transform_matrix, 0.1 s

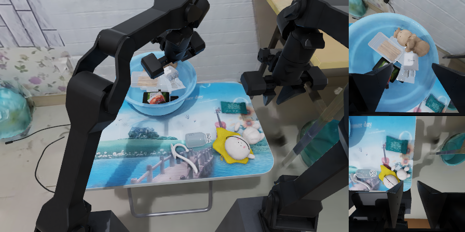R 264 -274 143, -1 0 -100, 2 -100 0, 30. L 451 -22 127, 42 12 -90, 49 -86 12, 86. Camera -97 9 578, 61 -4 -79, -8 -100 -1
right matrix: 1.000 0.022 -0.006 0.264 0.022 -1.000 0.002 -0.274 -0.006 -0.002 -1.000 0.143; gripper: 0.030
left matrix: 0.760 0.494 0.422 0.451 0.494 -0.861 0.119 -0.022 0.422 0.119 -0.899 0.127; gripper: 0.086

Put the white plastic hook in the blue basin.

right matrix: 1.000 0.021 -0.006 0.264 0.021 -1.000 0.001 -0.274 -0.006 -0.001 -1.000 0.143
left matrix: 0.758 0.495 0.425 0.451 0.495 -0.861 0.118 -0.020 0.424 0.121 -0.897 0.129
